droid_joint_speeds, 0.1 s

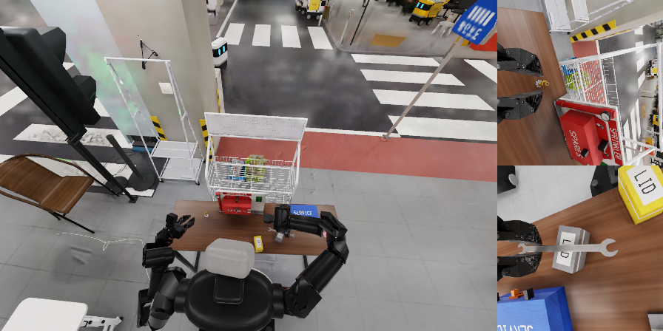R joints -93 -48 113 -120 -39 84 42, 373 -306 136, -6 -26 -96, 98 -22 0, 12. L joints 19 21 27 -153 3 79 -46, 405 302 246, 76 -31 -57, -37 -93 0, 25. Camera -45 -56 1357, 62 2 -79, 5 -100 1

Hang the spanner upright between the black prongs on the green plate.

[0.01, 0.01, 0.00, 0.01, 0.01, -0.01, -0.01, 1.00, 0.00, 0.00, 0.00, 0.00, 0.00, 0.00, 0.00, 0.73]
